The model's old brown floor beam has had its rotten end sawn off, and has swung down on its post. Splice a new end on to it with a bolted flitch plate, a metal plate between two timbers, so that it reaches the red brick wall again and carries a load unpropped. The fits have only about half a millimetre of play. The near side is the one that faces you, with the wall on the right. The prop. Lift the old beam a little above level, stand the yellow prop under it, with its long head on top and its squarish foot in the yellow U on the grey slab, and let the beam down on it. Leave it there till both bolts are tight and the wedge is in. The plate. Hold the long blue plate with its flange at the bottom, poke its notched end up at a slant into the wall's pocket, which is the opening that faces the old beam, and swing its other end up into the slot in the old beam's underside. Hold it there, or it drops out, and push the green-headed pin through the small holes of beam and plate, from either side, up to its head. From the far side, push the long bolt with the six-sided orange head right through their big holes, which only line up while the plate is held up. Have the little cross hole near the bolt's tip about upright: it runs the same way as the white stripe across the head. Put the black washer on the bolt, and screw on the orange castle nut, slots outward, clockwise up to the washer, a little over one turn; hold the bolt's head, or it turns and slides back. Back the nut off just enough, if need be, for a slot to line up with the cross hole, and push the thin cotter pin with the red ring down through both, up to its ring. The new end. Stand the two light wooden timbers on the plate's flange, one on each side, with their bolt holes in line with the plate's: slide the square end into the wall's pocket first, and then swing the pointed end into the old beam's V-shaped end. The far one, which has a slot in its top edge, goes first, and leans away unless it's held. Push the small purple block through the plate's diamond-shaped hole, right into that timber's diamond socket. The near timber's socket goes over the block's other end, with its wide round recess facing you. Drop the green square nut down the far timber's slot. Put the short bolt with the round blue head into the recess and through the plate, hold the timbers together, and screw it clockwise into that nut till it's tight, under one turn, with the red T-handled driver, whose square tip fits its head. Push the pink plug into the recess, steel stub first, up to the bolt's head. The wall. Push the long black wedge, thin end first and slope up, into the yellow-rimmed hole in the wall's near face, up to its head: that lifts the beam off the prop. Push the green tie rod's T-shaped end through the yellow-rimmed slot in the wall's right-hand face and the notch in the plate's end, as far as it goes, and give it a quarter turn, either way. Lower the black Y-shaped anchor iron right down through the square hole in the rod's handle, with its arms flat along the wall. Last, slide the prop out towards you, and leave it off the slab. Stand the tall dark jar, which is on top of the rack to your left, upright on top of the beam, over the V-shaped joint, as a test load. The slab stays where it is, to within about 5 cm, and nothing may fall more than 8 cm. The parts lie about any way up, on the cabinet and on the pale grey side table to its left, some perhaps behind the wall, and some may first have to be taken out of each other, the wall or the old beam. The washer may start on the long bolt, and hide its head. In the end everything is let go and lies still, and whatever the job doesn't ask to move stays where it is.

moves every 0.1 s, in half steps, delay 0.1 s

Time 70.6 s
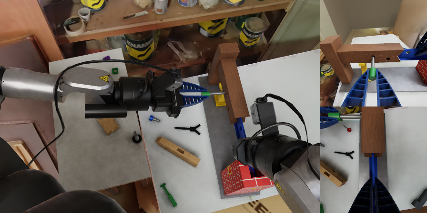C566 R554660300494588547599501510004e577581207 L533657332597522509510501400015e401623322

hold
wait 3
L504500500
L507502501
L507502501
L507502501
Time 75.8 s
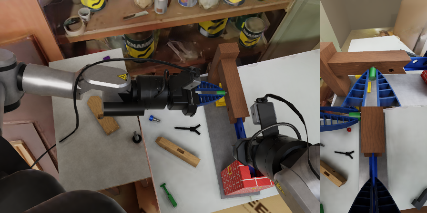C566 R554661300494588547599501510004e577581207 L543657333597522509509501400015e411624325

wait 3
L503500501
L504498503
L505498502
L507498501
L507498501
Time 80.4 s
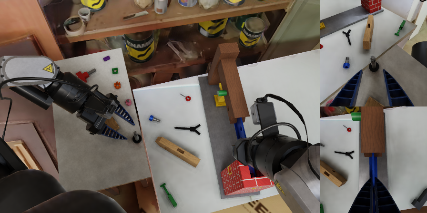C566 R555661300494588547599501510004e577581207 L479680312571561465455500411044e378604310

hold
hold
hold
L510520493
L521538488
L525534488
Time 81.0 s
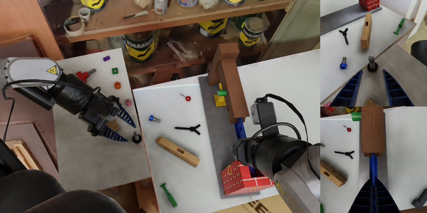C566 R555661300494588547599501510004e577581207 L481684311570562465455500411044e379606311

L523524492
L519518493
L517514494
L510506498
hold
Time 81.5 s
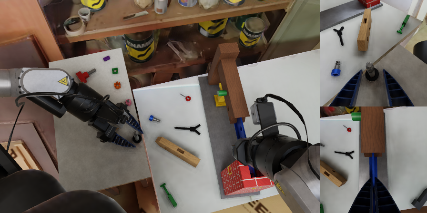C566 R555661300494588547599501510004e577581207 L485688309570562464455500411044e382612312

L501500502500498500460
L501500502500498500460
L500500500501498502471
L500500500501500502473
L499500498500500500473
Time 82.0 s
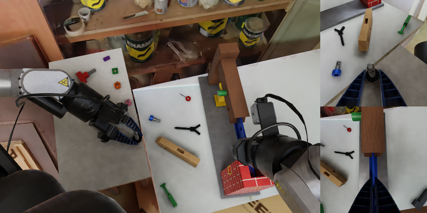C566 R555661300494588547599501510004e577581207 L485688309570562465456500410028e382611312

L500500500500500500473
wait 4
L500486500
L500470500
L500462500
L500464500
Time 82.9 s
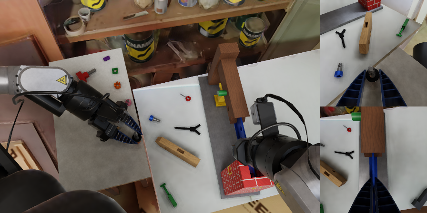C566 R555661300494588547599501510004e577581207 L485683309570562465456500410028e382608313

L500468500
L498472501
L498474501
L500476500
L501478502
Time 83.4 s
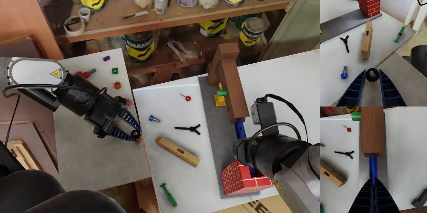C566 R555661300494588547599501510004e577581207 L485676309570562465456500410028e381601314

L501478502
L500478500
L500476500
L500486500
hold
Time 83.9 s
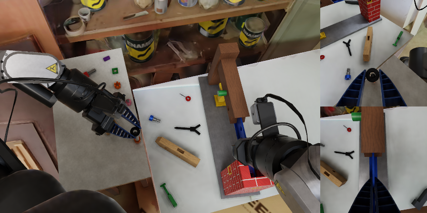C566 R555661300494588547599501510004e577581207 L485671309570562465455500410028e381597315

hold
hold
L509498524500498500490
L520496548500496500490
L546512573500488500490
L564530585501482502490
